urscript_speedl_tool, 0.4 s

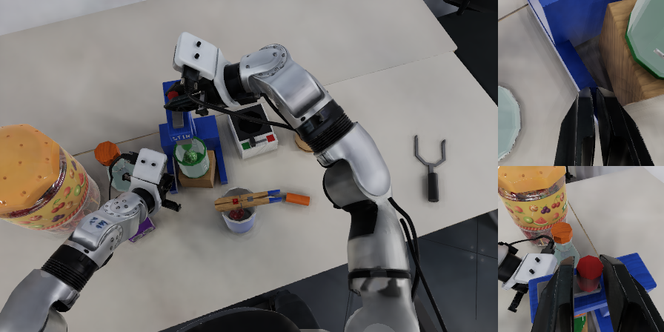R -121 439 303, -90 43 4, 5 2 100, 17. L -166 650 255, 26 67 70, 94 -1 -34, 2. Camera 680, 0 92 40, 100 0 0

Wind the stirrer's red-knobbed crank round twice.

speedl(in_tool([0.004, -0.006, 0.011, 0.01, 0.00, 0.00]), a=5) # right
rq_move(140) # right
speedl(in_tool([-0.001, 0.002, -0.001, 0.00, 0.00, 0.00]), a=5) # left
rq_move(251) # left
